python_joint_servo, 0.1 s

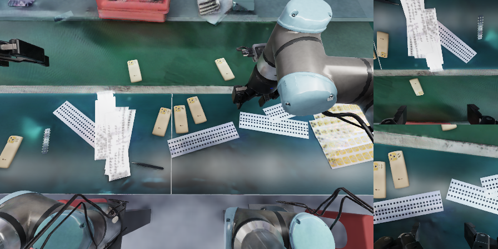R joints 86 -106 119 -102 -90 -191, 372 -197 238, 0 0 -100, 13 -99 0, 67. L joints 73 -126 113 -103 -82 -16, 375 371 422, 46 1 -89, -2 100 0, 87. Camera 75 1 766, 39 0 -92, 1 -100 0
right.servo_j([1.501, -1.855, 2.072, -1.788, -1.572, -3.331])
right.gripper.move(0.067)
left.servo_j([1.276, -2.191, 1.965, -1.801, -1.429, -0.277])
left.gripper.move(0.087)

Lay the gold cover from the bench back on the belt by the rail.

right.servo_j([1.434, -1.894, 2.056, -1.735, -1.571, -3.400])
right.gripper.move(0.068)
